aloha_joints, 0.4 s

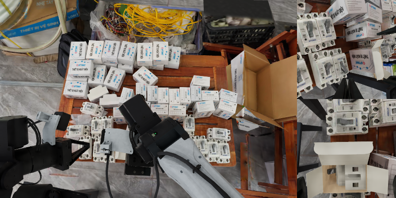R joints 46 87 59 -48 -16 -50, 182 24 97, -4 36 -93, 99 14 2, 96. L joints 11 37 28 -56 40 -4, 163 150 121, 44 -57 -69, -7 -79 61, 3. Camera 103 -36 703, 36 6 -93, 17 -99 0
[0.193, 0.644, 0.490, -0.982, 0.703, -0.062, 0.04, 0.796, 1.524, 1.027, -0.830, -0.282, -0.877, 0.98]

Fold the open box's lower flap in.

[0.193, 0.644, 0.490, -0.983, 0.703, -0.062, 0.03, 0.794, 1.526, 1.020, -0.830, -0.282, -0.878, 0.86]
